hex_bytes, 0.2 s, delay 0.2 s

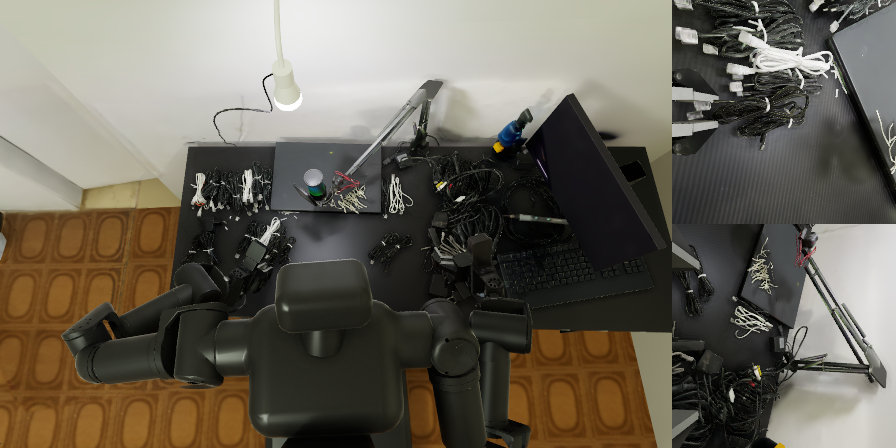R 291 1132 300, -23 58 78, 95 -1 30, 107. L -236 1342 269, 28 87 42, 84 0 -55, 18. Camera 1389, -1 96 29, 100 1 0

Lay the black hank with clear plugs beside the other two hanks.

8008008008008008000007F87F580F800800800FFF
